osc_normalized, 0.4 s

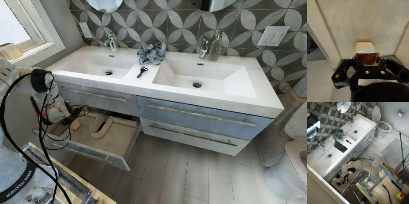R 351 491 -428, 0 18 -98, -100 -5 -1, 67. Camera 122 -491 451, 61 35 -71, 45 -89 -5

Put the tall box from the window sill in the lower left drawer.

[0.005, -0.004, 0.003, 0.006, 0.005, 0.001, 0.41]
